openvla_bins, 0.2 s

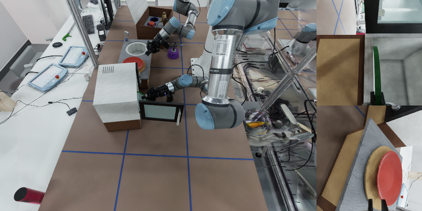R -86 -411 1288, -68 63 36, -62 -24 -75, 18. L -98 -49 1086, -90 37 -25, -1 -57 -82, 10. Camera 1014, 0 -58 -82

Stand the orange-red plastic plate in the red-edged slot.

128 128 128 129 128 129 52 128 128 128 128 128 128 1
